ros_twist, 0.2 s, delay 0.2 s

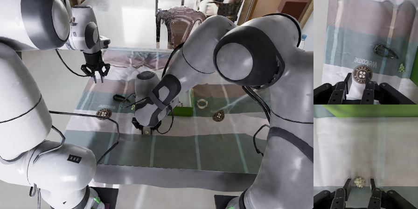R 358 89 15, 0 0 -100, 0 -100 0, 40. L 538 345 179, 0 0 -100, 16 -99 0, 30. Camera -214 24 800, 70 2 -72, 6 -100 2

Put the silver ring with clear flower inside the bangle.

right_twist: {linear: {x: -0.001, y: 0.001, z: 0.002}, angular: {x: 0.00, y: 0.00, z: 0.00}}
right_gripper: {position: 0.040}
left_twist: {linear: {x: 0.000, y: 0.000, z: 0.000}, angular: {x: 0.00, y: 0.00, z: 0.00}}
left_gripper: {position: 0.030}
